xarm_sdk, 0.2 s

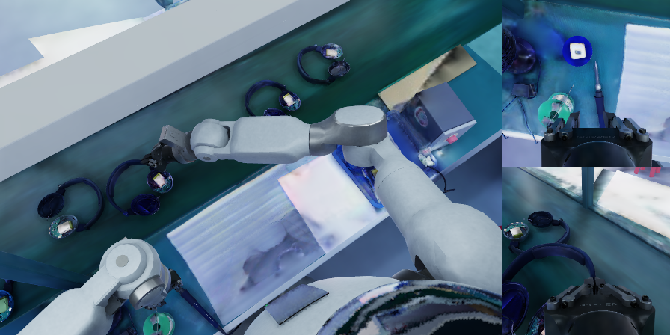R 627 136 68, 46 62 -63, 80 -60 0, 3. L 235 208 119, -8 3 -100, 21 -98 -5, 38. Camera 108 56 1008, 34 -19 -92, -49 -87 0
right.set_servo_cartesian([627.0, 136.5, 67.5, -179.7, -50.9, 52.9])
right.set_gripper_position(27)
left.set_servo_cartesian([235.2, 207.6, 118.8, -177.1, 4.1, 12.6])
left.set_gripper_position(315)

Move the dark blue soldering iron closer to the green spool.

right.set_servo_cartesian([572.6, 132.2, 67.5, -179.6, -51.0, 64.9])
right.set_gripper_position(0)
left.set_servo_cartesian([238.5, 222.7, 142.0, -179.3, 1.2, 10.6])
left.set_gripper_position(360)
